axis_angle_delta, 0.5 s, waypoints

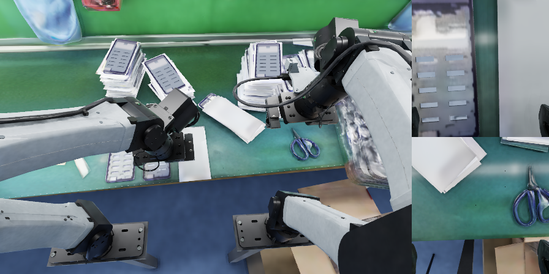R 209 -242 164, 29 1 -96, 5 -100 0, 98. L 198 55 56, 34 -4 -94, 2 -100 5, 97. Camera -91 -5 562, 55 -8 -83, -8 -100 4

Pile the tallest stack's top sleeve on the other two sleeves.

right position: 0.0 0.0 0.0; rotation: 0.66 0.60 0.45 0.1; gripper: 9.8
left position: 3.3 -7.2 -0.4; rotation: -0.88 0.30 0.37 2.5; gripper: 9.8
